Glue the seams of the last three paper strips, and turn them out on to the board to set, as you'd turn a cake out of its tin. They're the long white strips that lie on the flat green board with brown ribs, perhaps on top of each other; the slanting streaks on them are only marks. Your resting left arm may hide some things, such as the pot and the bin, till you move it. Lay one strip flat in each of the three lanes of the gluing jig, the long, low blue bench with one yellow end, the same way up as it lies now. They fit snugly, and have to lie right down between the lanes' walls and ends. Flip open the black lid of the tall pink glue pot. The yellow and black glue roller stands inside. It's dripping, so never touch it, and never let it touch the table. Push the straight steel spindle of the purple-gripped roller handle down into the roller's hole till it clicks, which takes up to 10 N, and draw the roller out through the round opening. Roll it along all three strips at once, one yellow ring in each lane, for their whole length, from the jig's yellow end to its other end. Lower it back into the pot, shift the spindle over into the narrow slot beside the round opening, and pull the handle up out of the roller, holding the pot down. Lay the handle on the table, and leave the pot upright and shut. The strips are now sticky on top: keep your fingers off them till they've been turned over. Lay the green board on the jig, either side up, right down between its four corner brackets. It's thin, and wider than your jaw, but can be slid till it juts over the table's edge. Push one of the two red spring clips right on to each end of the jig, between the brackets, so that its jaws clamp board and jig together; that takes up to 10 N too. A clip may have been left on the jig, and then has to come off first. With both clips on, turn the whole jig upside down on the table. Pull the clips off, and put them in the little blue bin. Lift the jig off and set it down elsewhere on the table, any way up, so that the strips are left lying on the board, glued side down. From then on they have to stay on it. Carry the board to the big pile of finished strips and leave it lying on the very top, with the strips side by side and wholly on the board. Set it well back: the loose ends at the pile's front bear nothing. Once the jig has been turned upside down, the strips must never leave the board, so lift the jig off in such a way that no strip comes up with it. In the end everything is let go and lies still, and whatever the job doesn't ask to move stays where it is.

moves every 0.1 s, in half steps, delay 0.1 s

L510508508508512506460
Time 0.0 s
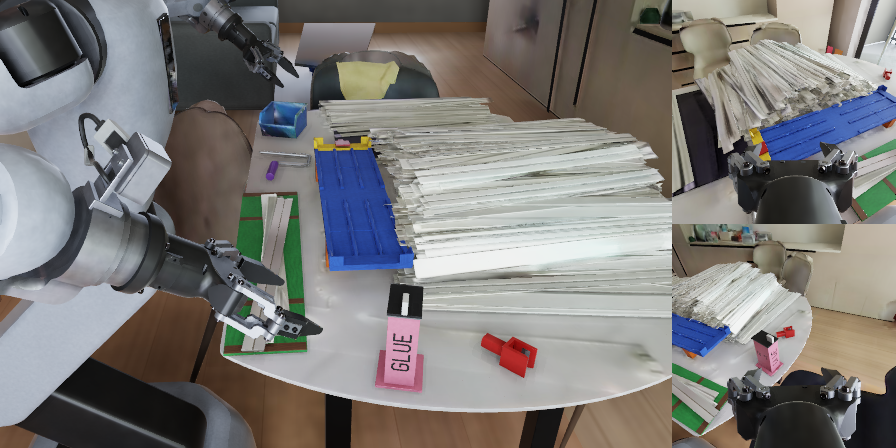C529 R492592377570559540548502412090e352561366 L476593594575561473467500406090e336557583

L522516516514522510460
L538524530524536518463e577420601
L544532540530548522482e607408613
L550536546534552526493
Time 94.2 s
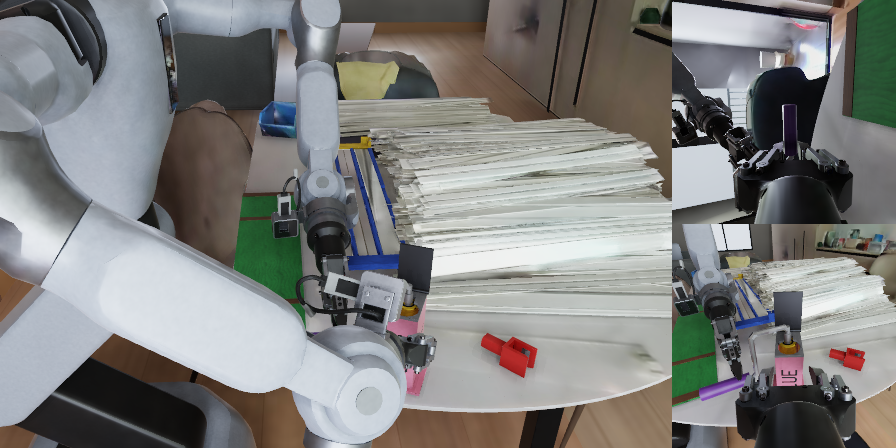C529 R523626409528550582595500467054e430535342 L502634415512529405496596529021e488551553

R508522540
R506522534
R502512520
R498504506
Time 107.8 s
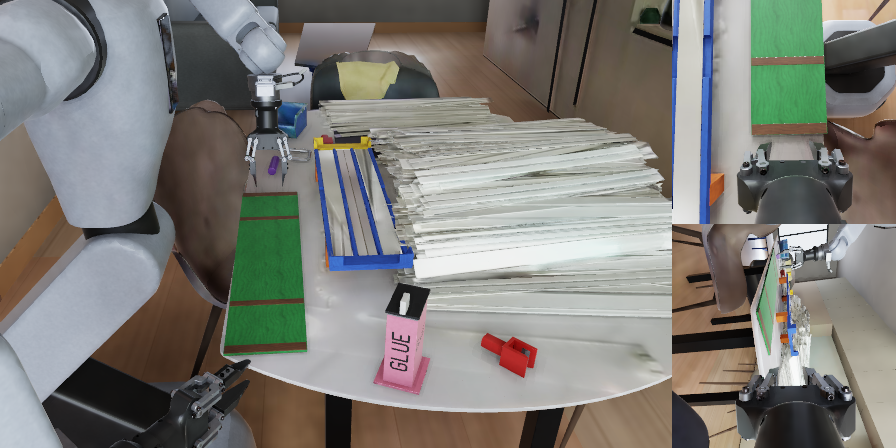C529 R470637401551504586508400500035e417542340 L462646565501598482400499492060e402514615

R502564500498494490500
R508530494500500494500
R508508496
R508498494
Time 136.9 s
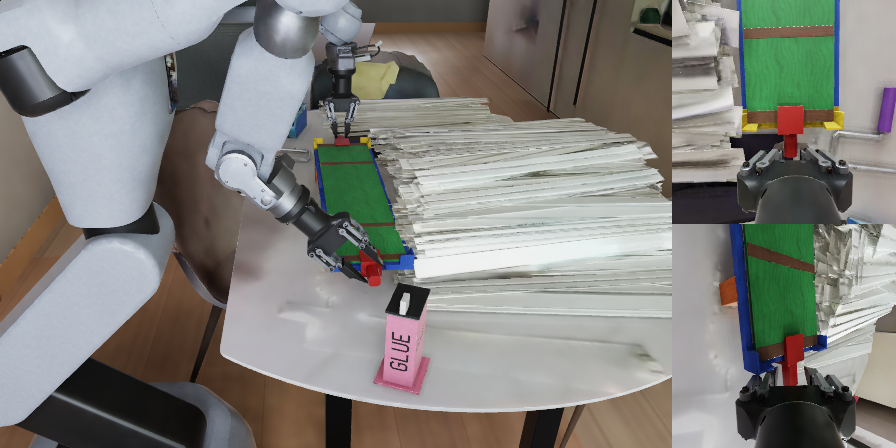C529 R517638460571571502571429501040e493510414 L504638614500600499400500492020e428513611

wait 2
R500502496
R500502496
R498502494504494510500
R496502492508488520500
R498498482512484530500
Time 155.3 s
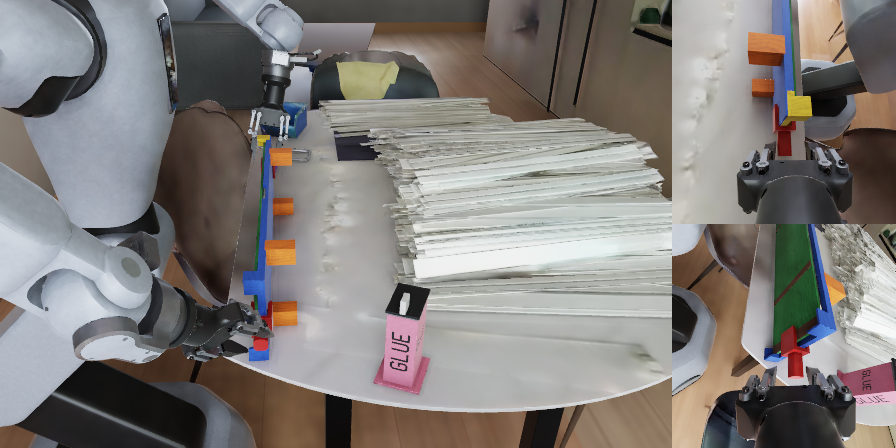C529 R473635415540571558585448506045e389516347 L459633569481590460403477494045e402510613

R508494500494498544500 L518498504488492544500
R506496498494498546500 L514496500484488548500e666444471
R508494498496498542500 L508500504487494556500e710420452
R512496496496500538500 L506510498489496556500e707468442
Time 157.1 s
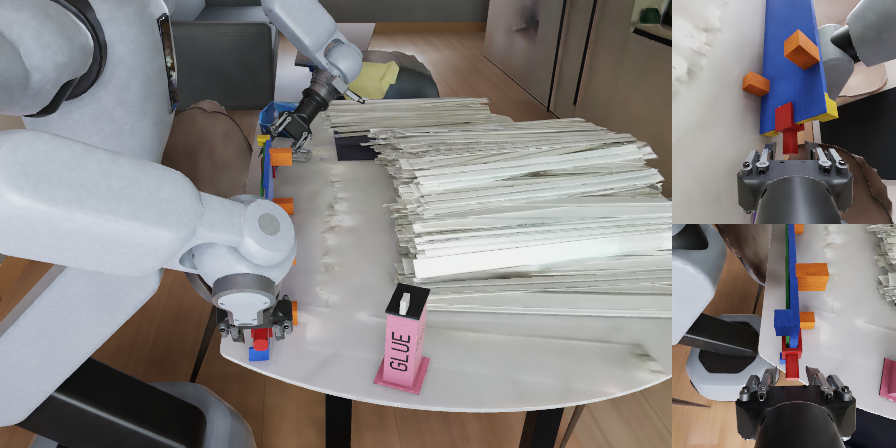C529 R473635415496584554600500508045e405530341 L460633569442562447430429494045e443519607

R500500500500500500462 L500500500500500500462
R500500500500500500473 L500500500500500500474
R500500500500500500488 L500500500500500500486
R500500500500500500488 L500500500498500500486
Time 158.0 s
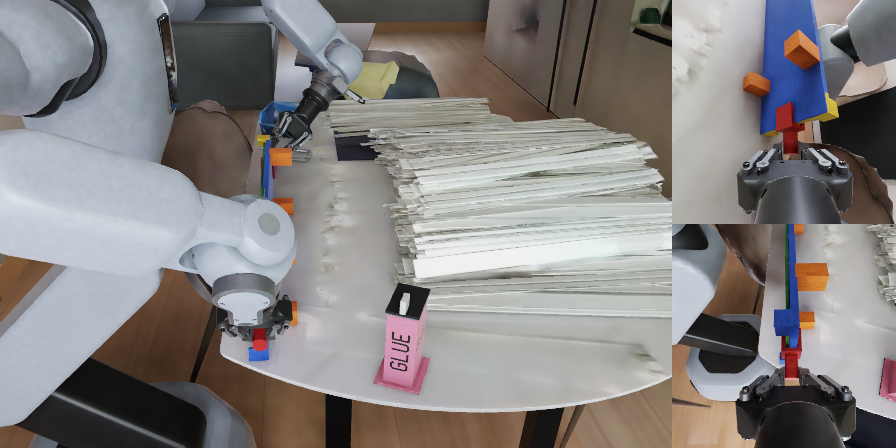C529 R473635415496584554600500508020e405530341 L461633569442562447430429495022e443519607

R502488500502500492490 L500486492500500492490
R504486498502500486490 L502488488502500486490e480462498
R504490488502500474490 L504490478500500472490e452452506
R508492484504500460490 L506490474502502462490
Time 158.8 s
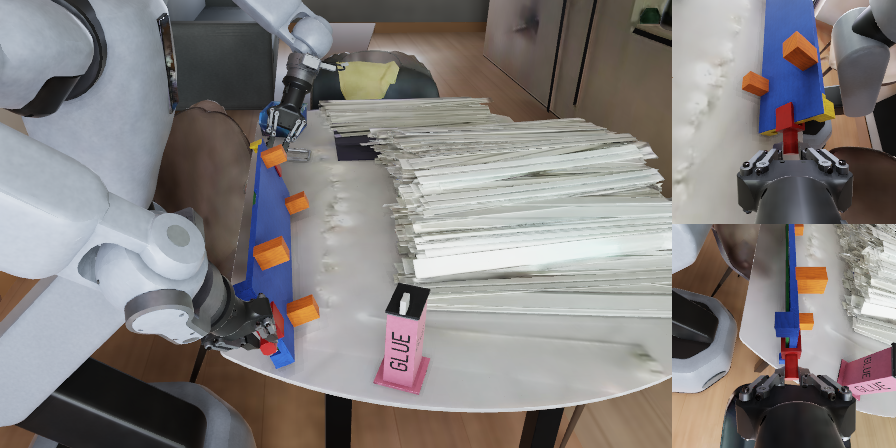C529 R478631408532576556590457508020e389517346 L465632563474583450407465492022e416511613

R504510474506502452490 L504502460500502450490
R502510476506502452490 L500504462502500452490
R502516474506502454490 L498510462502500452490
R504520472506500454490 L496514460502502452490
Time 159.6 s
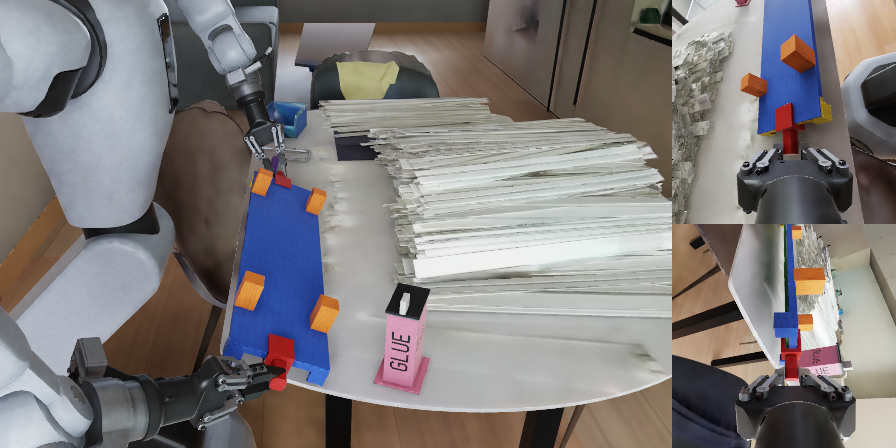C529 R483635397575529560535406503020e398528342 L471637551540581456409541494022e400501609

R502536472502500458490 L496526460498500460490
R498538476502498464490 L496528466498500464490
R494534484500496476490 L498518474498500474490
R492530492500496486490 L494516482498498486490
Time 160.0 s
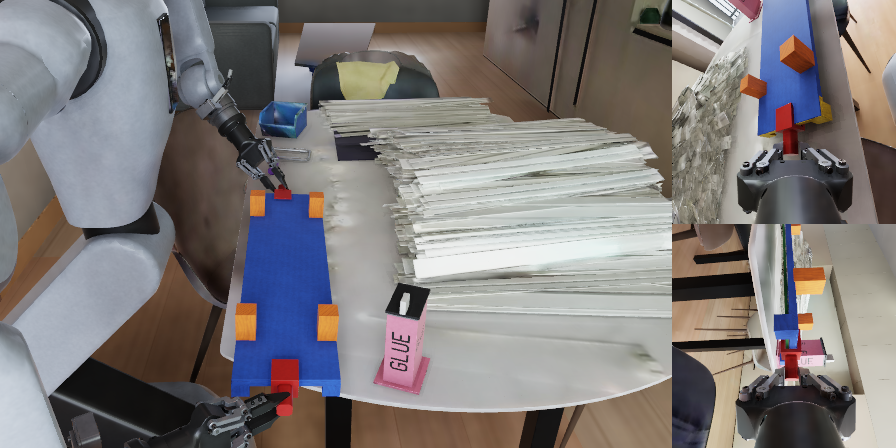C529 R485640391580504559505400500020e424545341 L472642545562565456426567495022e401513615

R494522494500498494490 L500504488498500492490
R498518496 L498500490
R500516502 L502496494
R500516502 L502498496
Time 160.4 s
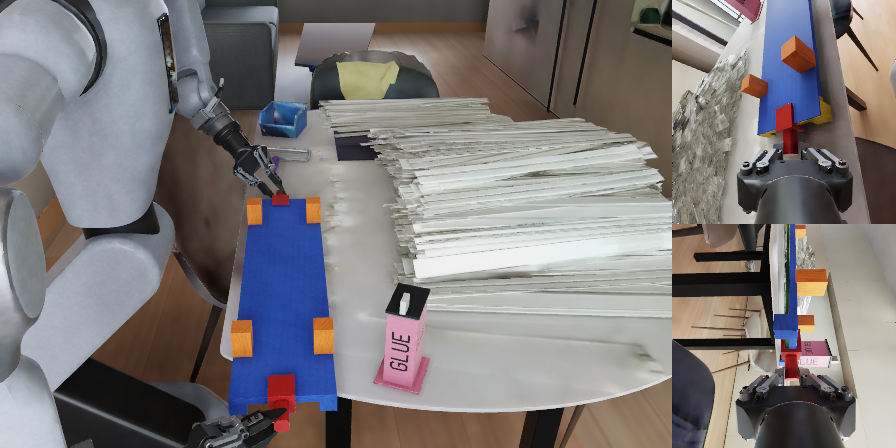C529 R484645390580501560501400501020e428553342 L472644544565563457429570495022e401518616

R500508500 L502498494
L502496494
L500496494
L500496494
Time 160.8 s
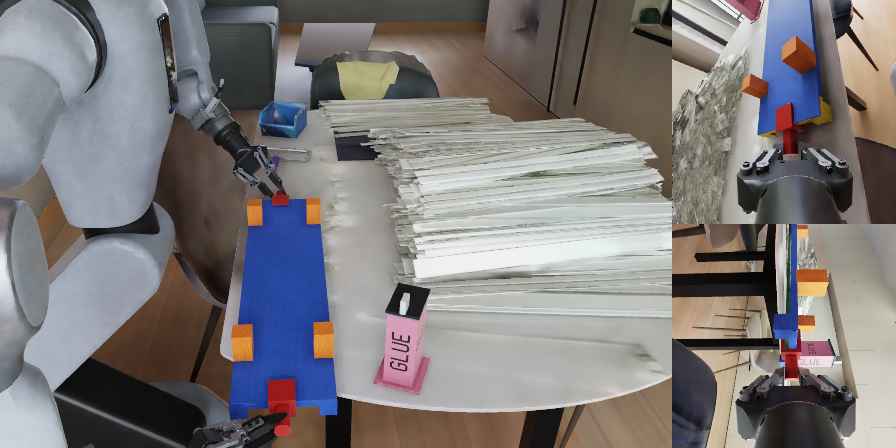C529 R484647391580501561501400501020e427555343 L472644544565563457429570495022e401518616

L502496494
L502496494
L502496494
L502496494
L502496494
L502496496
L502496496
L502496496
L500496496
L500496496
L500498496
L500498496
L500498496
L500498496
L500498496
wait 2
R500504502 L500502498
R500506502 L500506498
R500508502 L500508500
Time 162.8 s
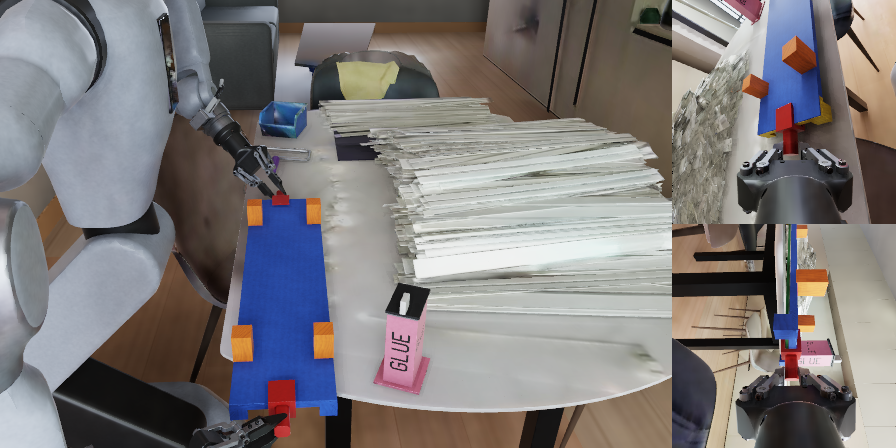C529 R484647390580501560500400501020e427555343 L472644544565562456429570495022e401519616

R498510504 L500510500
R498510504 L498510500
R498512504 L498510500
R500500500500500500490 L500500500
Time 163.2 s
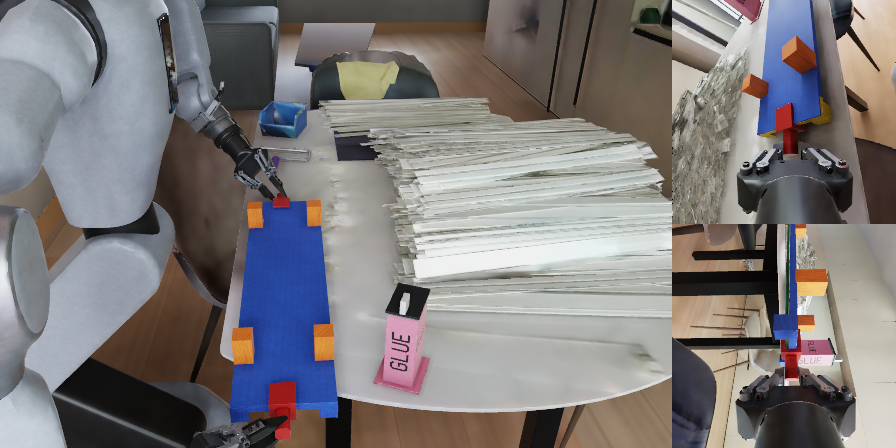C529 R485648390580500560500400500020e427557343 L472645544565562456430571494022e401520617

R500500500 L500500500
L498500502
hold
hold
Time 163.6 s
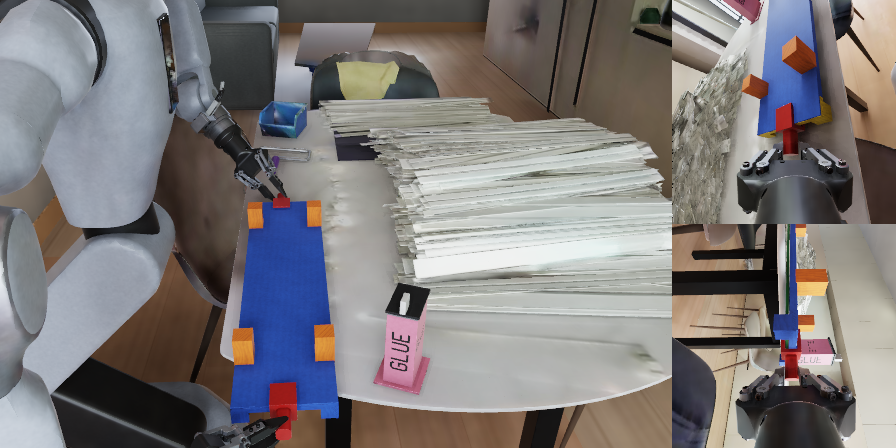C529 R485648390580500560500400500020e426557343 L472645543565562456429571495022e401520617

R500502484 L498502516
R500502466 L498502530
R504502450 L498506542
R509502440 L498510550
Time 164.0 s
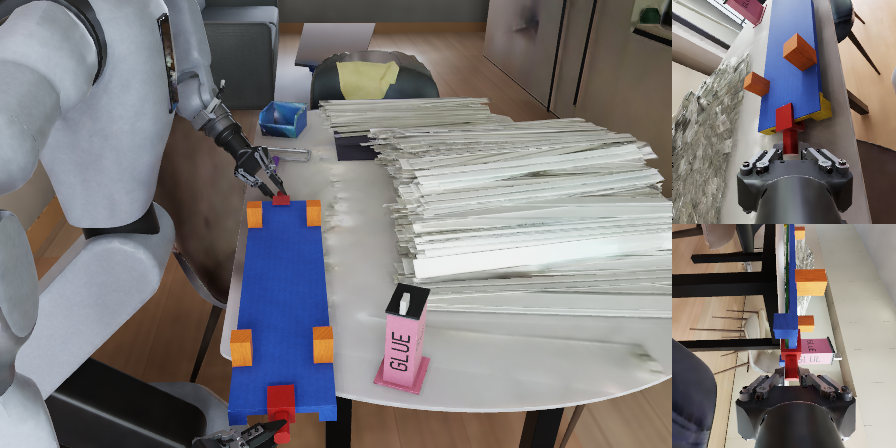C529 R484648387579499561500400498020e424557342 L472644545565561454430571494022e401519616

R506502446 L496510546
R504504446 L494512548
R502504464 L494512548
R502504478 L494510550
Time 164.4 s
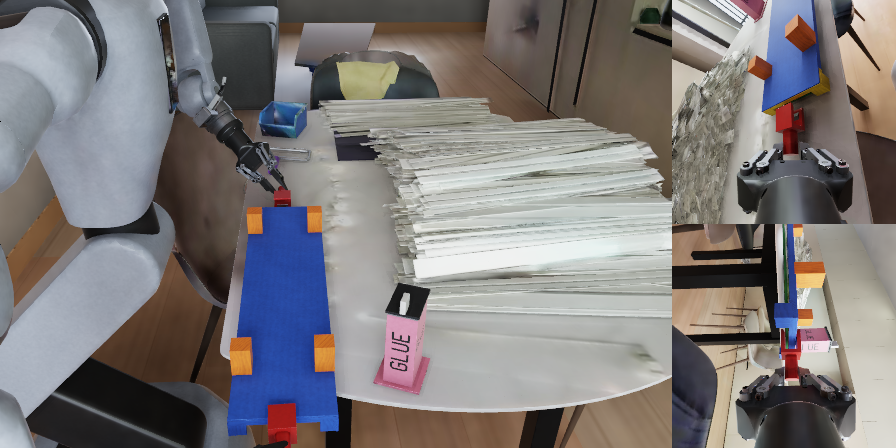C529 R485647379579499561500400498020e419558342 L472644551565560454430571494022e401516616

R500504490 L494510548
R500504492 L494510546
R500504494 L494510532
R500504494e490502500 L494510520
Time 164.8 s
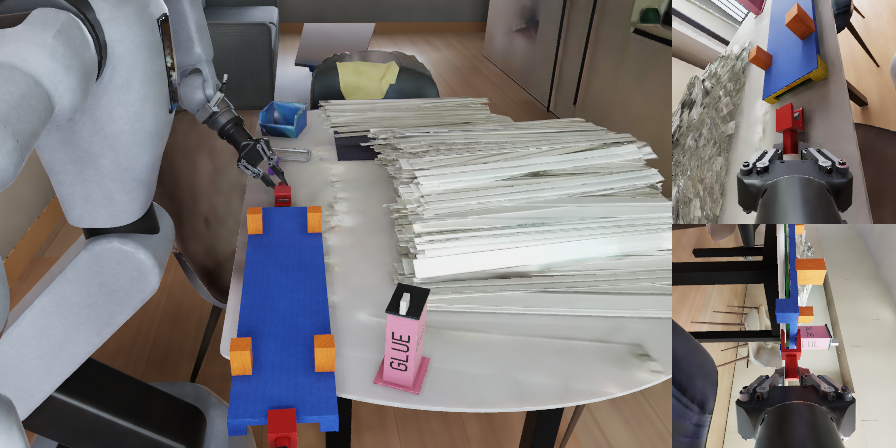C529 R485648378580499560499400499020e418558342 L472644557565561455430571494022e402514615

R500504494e490502500 L494508514
R500502494 L496508514
R500502496 L496508514
R500504496 L496508512
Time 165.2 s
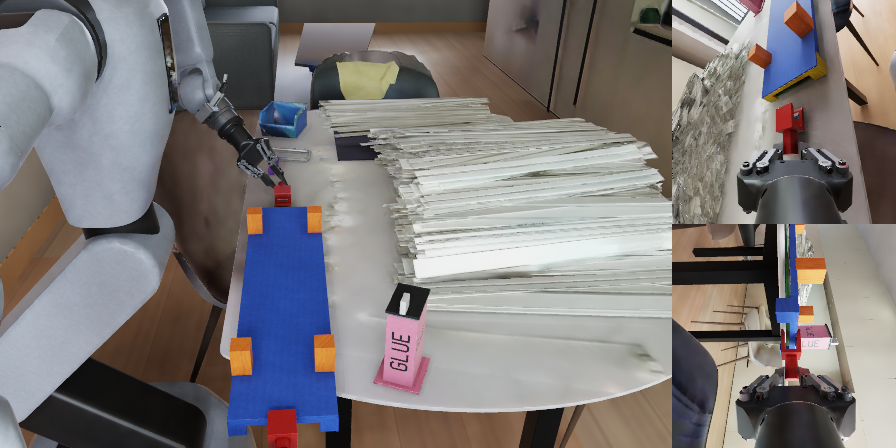C529 R485648378580499560499400499020e417558342 L472644558565561455430571494022e402514615

R500504496 L496508512
R500502496 L496508512
R500502496 L496508512
R500504496 L496508512
R500504496 L496506510
R500502496 L498504506
R500502496 L500502504
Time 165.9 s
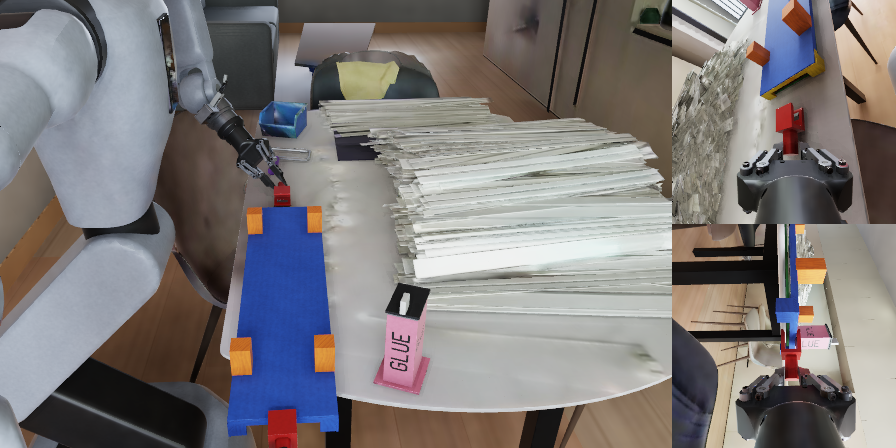C529 R485648378580499560499400499020e417558342 L471645559565562456429571494022e402513615

R500504496
R500504496
R500502496
R502502476 L500478518498490504490
R502502458 L498454532496482510490
R504476458 L496422548494472520490
R506450470 L495402560492462526490
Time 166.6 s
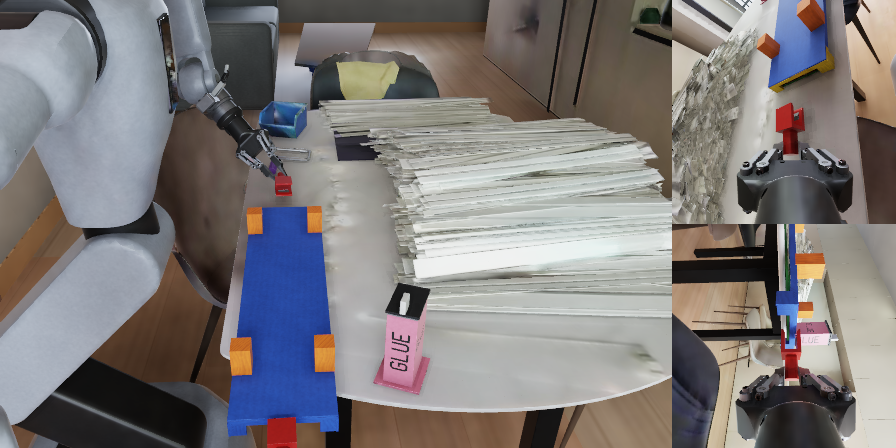C529 R486647373580500561500400499020e416557342 L471639565565565461426566485022e402504611

R508410486 L495406580492460526490
R508386498 L493420594490458526490e521380404
R510374512 L491446616494460524490e529416424
R508376526502498500490 L487470626494464524490
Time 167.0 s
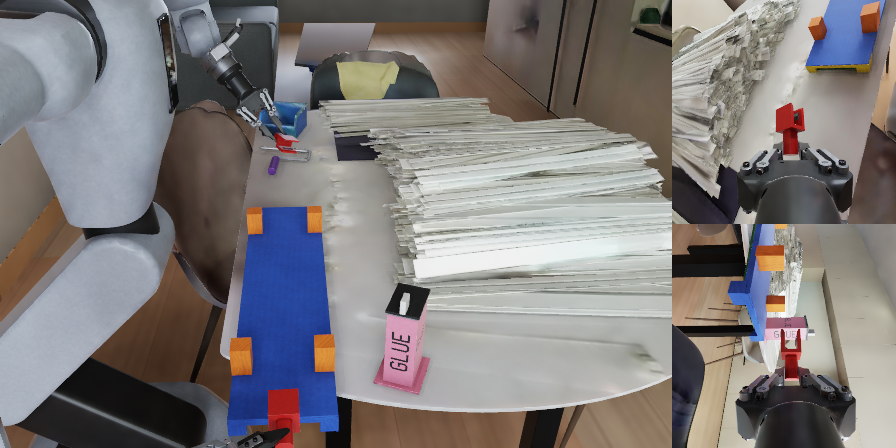C529 R487628371580500560500400500020e416540340 L469623583561575476424548456022e404479594

R507404566502494500490 L487482634494464524490
R509430600500490500490 L489484640496464524490
R511460624502486498490 L487486638496466524490e496498498
R511482628502486498490 L489486638496466524490e480508512
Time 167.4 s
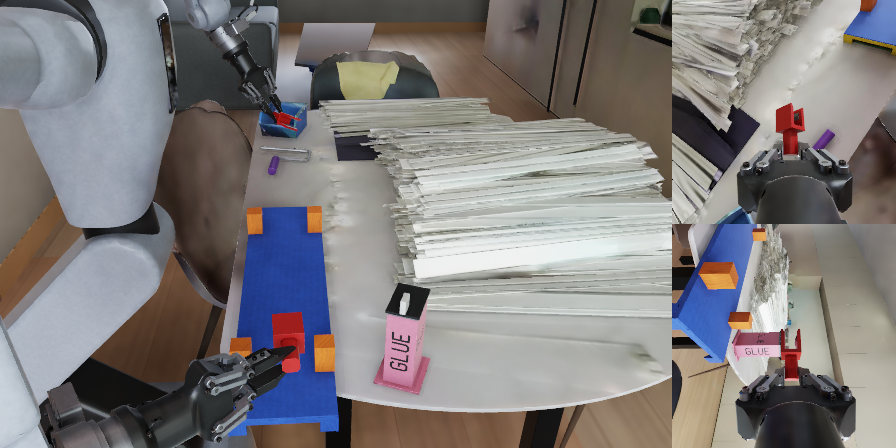C529 R489611386576500565500400500020e417522342 L465619610551585486432530434022e411472587

R509494632502486500490 L497482640494462520490
R509494632502486498490 L495482640494464522490
R511494632502486498490 L491486642494464524490
R511494630502486498490 L493484642496464522490
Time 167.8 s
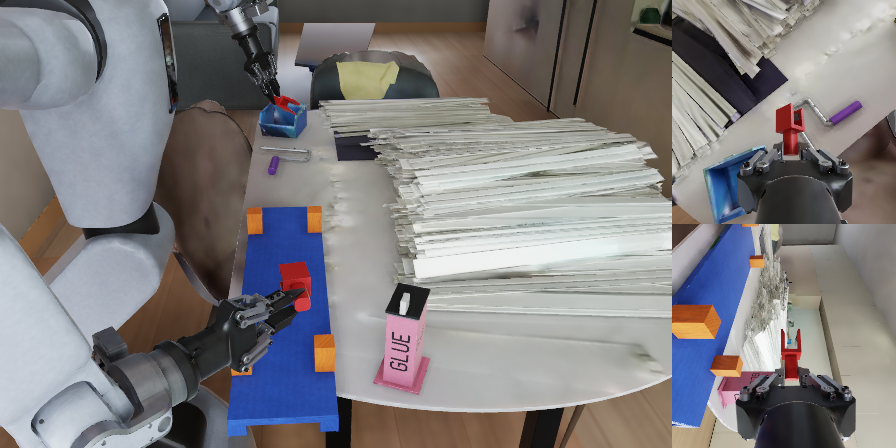C529 R490611413569501573500400501020e417524341 L462617637537593493449514415022e412476591

R511492630502486498490 L491486644496464522490
R511494630502486498490 L491488642496464522490
R511492630502486498490 L495512624498470518490
R511494628502486498490 L499536606498476514490
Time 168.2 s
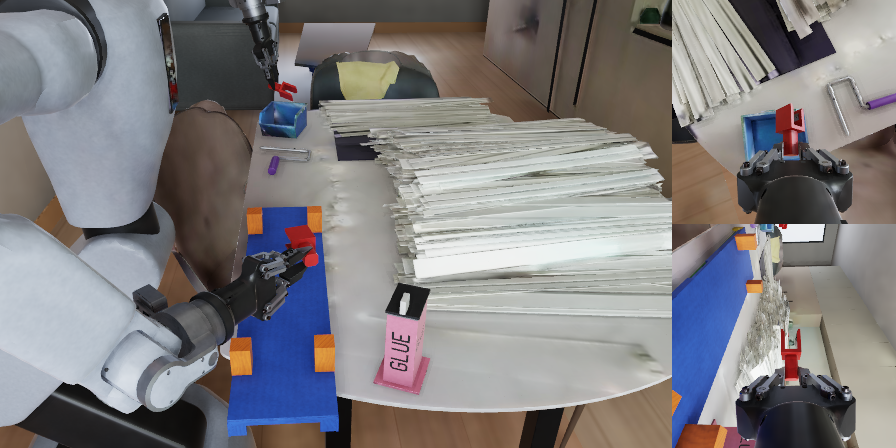C529 R491612440560501580500400501020e416535340 L459616663522597496471502404022e417486599

R509492628502486498490 L499568560498488508490
R511492628502488498490 L504582530
R511492628502488498490 L500574506
R511494630502486498490 L500560502
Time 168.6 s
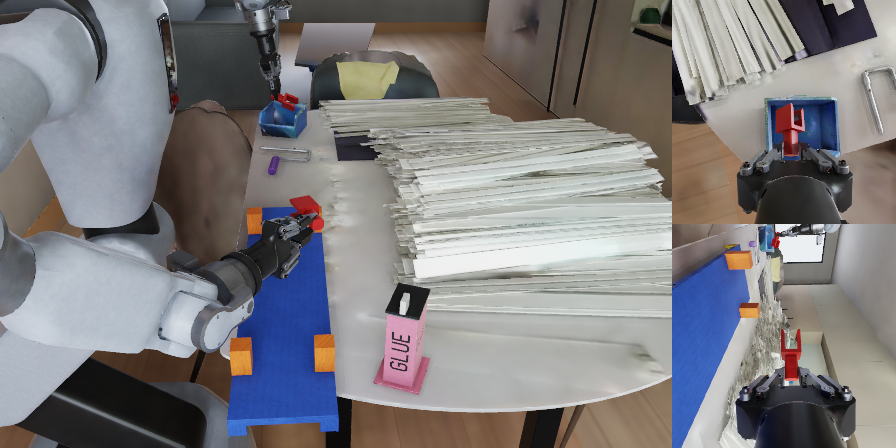C529 R492612467552501586500400501020e418554342 L459629674518598496479500402022e420500608

R511494628502486500490e548606536 L502546502
R513494626502486500490e556602546 L502542500
R511500626502486500490 L500524500
R509502628502486500490 L500508500
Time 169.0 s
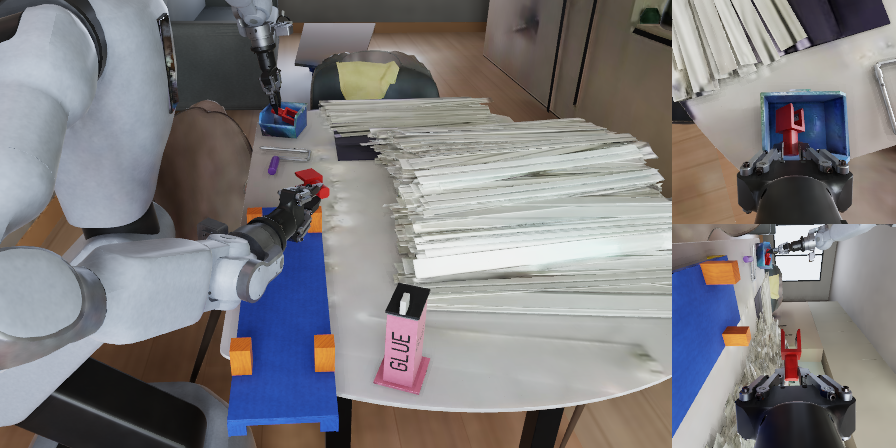C529 R494611494542500591500400500020e427577350 L459638674518598496479500402022e420506611

R509504628500486500490
R509504626500484500490
R509504620500486500490
R511508612498488500490
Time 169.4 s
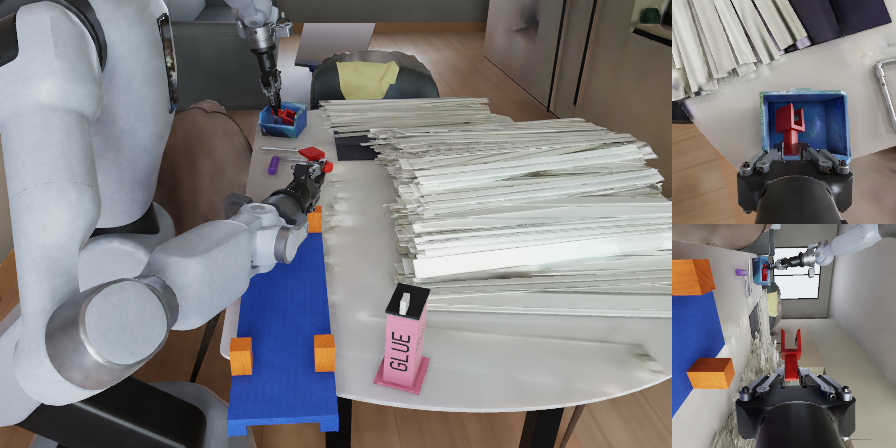C529 R495611520532499595500400499020e439595365 L459638674518598496479500402022e420507611

R505508584500490500490
R505506556500494500490
R504510526
R502506508e514496504
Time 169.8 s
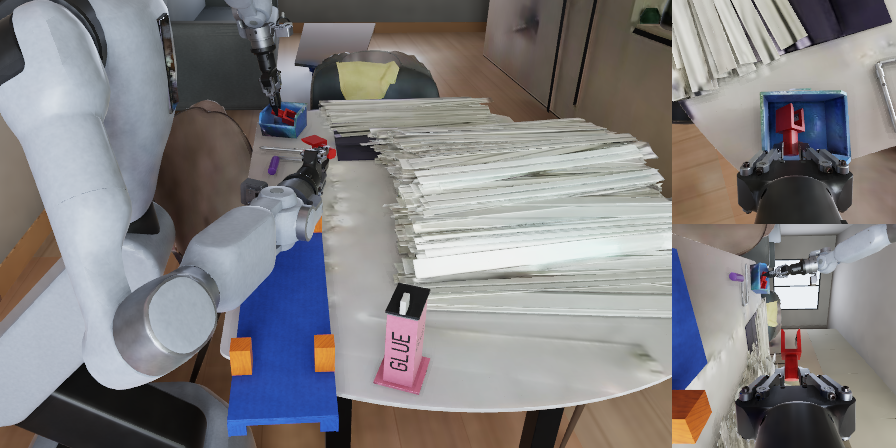C529 R496612536526499596500400499020e447603378 L459638674518598496479500402023e420507611

R502508500e510492498
R502506498
R502504498
R502504498
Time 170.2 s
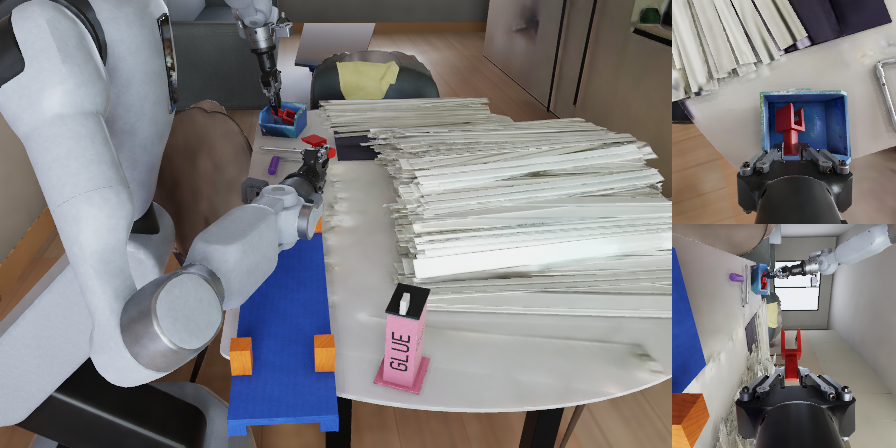C529 R496612537526499597500400499020e448603379 L459638674518598496479500402023e420507611

R502504498
R502504498
R502504498 L500500500500500500514
L500500500500500500512
L500500500500500500510
hold
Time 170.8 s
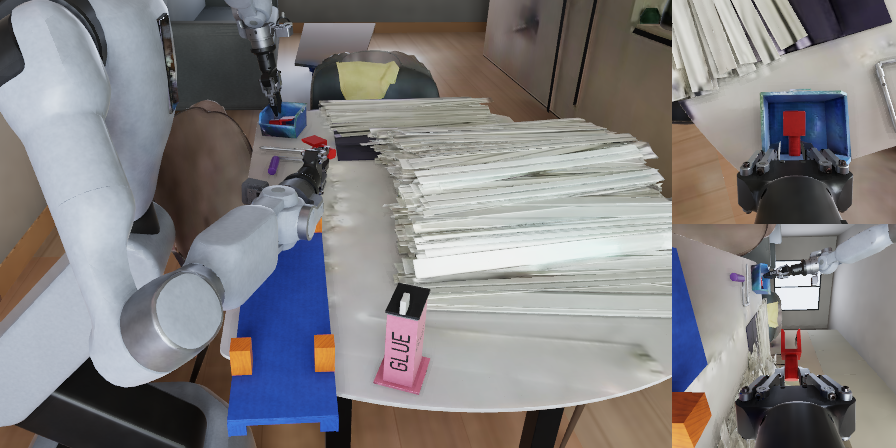C529 R496612536526499597500400499020e448603378 L459638674518598496479500402033e420507611

hold
hold
hold
L502472498
L502446498
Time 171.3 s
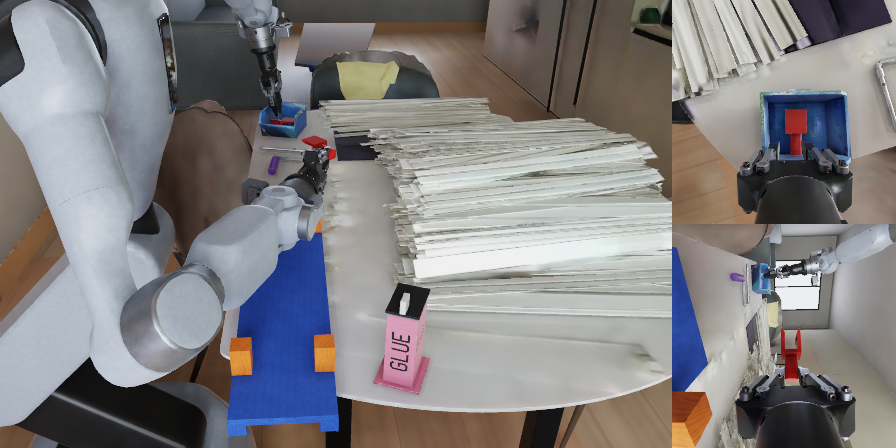C529 R497612536526499597500400499020e448603378 L459638674518598496479500402034e420506611

L506414496
L504402488
L512408452502506502520
L519422416502512504520
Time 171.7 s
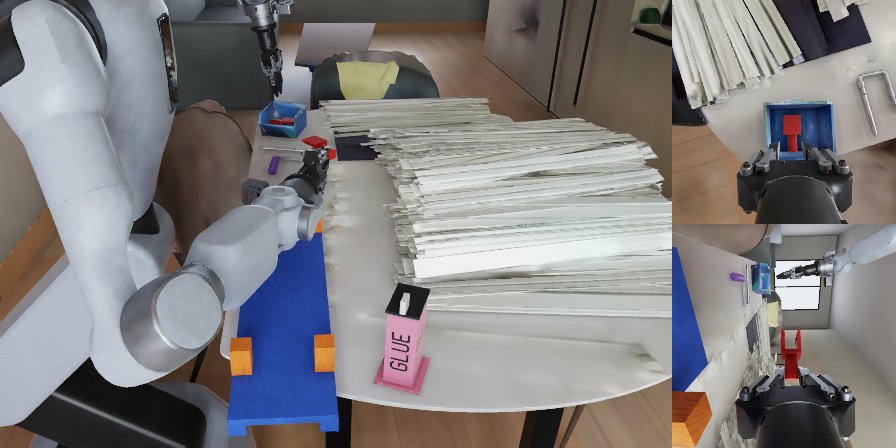C529 R497612536526499597500400499020e448603378 L461621672518598497478501403037e421494604

L523434386500516506514
L521440380500518506500
L523448372500518506500
L525456370502518506500
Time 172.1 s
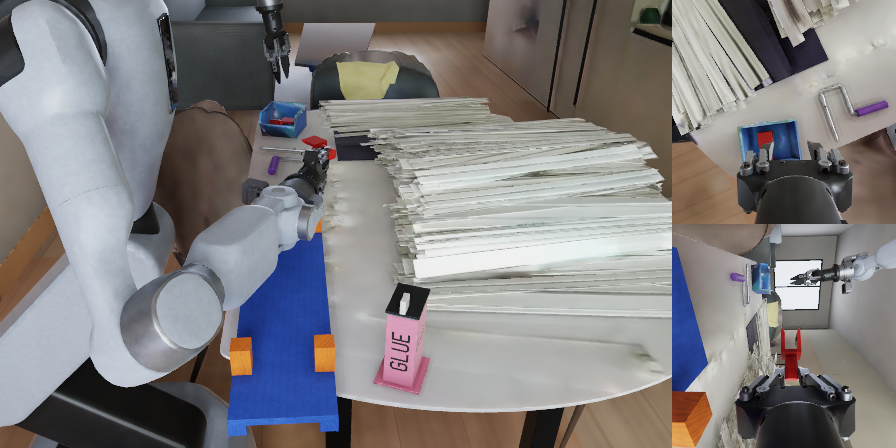C529 R497612536526499597500400499020e448603378 L466607651514599497467502406054e422477590

L525468364502518506500e483442428
L525476362500518506500e479452436
L527484358498520504500
L527490362502520504500
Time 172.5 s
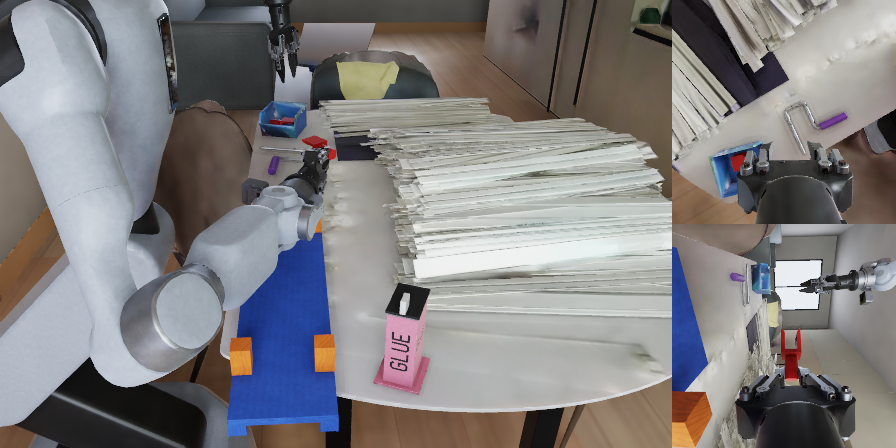C529 R497613536526499597500400499020e448603378 L471600625510599497455502411054e420465575

L523496360502518504500
L523496360500518506500
L523494362500518506500
L525494364502520506500e486484464
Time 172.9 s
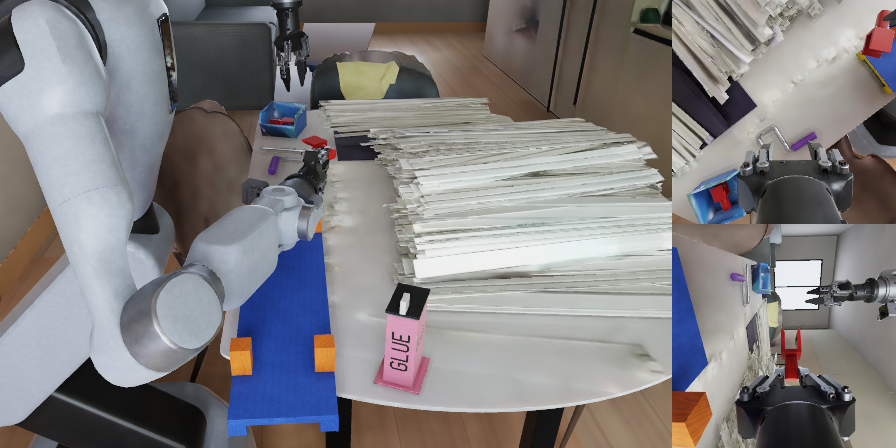C529 R497613536526499597500400499020e448603378 L477598598507600497444502417054e420459562

L521494362502520506500e482490478
L527492360500520504500
L525492362502520504500
L523496366504520506500e514494472
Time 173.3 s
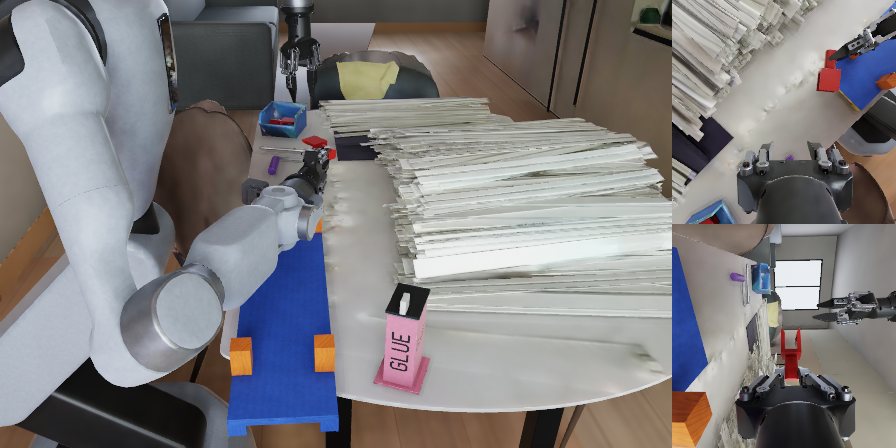C529 R497613536526499597500400499020e448603378 L483597571503600498434501425054e420456555

L519508384502516506500e526502488
L521520398500514502500
L513542428502508502500
L508558448
